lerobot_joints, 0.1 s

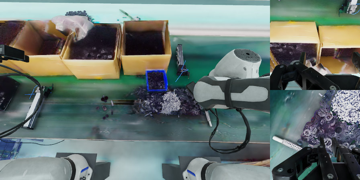R joints -4 -16 5 -168 3 152 59, 334 -300 96, 0 0 -100, 86 51 0, 19. L joints 6 -59 16 -159 7 126 15, 346 427 380, 46 0 -89, -2 100 -1, 88. Camera 67 13 713, 46 1 -89, 3 -100 0
{"right_j1.pos": -3.6, "right_j2.pos": -15.6, "right_j3.pos": 4.9, "right_j4.pos": -167.9, "right_j5.pos": 3.1, "right_j6.pos": 151.8, "right_j7.pos": 59.2, "right_grip.pos": 21, "left_j1.pos": 6.0, "left_j2.pos": -59.1, "left_j3.pos": 16.2, "left_j4.pos": -158.7, "left_j5.pos": 7.2, "left_j6.pos": 126.5, "left_j7.pos": 14.6, "left_grip.pos": 100}

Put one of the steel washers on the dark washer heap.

{"right_j1.pos": -3.5, "right_j2.pos": -15.8, "right_j3.pos": 5.0, "right_j4.pos": -168.1, "right_j5.pos": 2.8, "right_j6.pos": 152.2, "right_j7.pos": 59.9, "right_grip.pos": 0, "left_j1.pos": 6.0, "left_j2.pos": -59.1, "left_j3.pos": 16.2, "left_j4.pos": -158.7, "left_j5.pos": 7.2, "left_j6.pos": 126.5, "left_j7.pos": 14.6, "left_grip.pos": 100}
